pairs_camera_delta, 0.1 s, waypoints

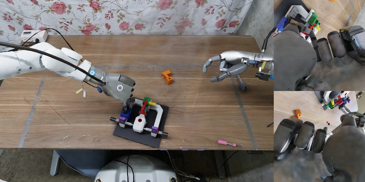R 279 -59 759, -66 64 39, 22 66 -71, 43, tips -55 -127 240, -53 -180 241, -18 -133 140, 0 -134 138, 15 -145 126. L -47 22 818, 17 6 98, 98 7 -18, 14, tips -58 152 216, -59 175 216, -27 150 121, -12 153 121, 8 162 108. Camera 866, 0 -55 -84

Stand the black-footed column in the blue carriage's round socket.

R: position x=+0 y=-1 z=+0 grip=+2 thumb thumb_x=+0 thumb_y=+0 thumb_z=+0 index index_x=+0 index_y=+0 index_z=+0 little little_x=+0 little_y=+0 little_z=+0 | L: position x=+4 y=-1 z=+0 rotation rx=+0.1 ry=+6.7 rz=+10.3 grip=-14 thumb thumb_x=+0 thumb_y=+0 thumb_z=+0 index index_x=+0 index_y=+0 index_z=+0 middle middle_x=+0 middle_y=+0 middle_z=+0 ring ring_x=+0 ring_y=+0 ring_z=+0
